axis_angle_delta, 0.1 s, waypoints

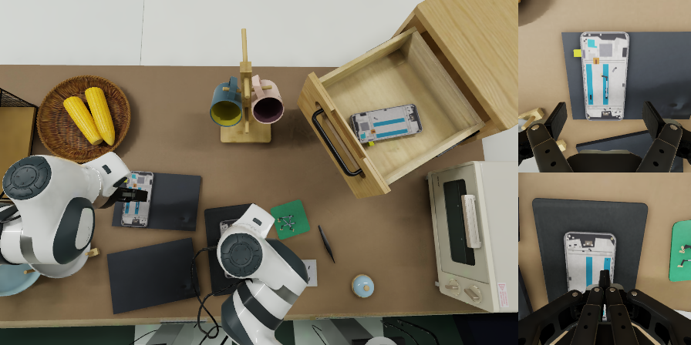R 416 52 58, 2 3 -100, 15 -99 -2, 1. L 531 361 99, -1 0 -100, -9 -100 0, 88. Camera 468 28 873, 16 -4 -99, -2 -100 3

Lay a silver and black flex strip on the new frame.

right position: -0.6 2.8 -2.2; rotation: -0.44 0.42 -0.79 3.4; gripper: 0.0
left position: 0.0 0.0 0.0; rotation: -0.46 -0.54 0.70 0.6
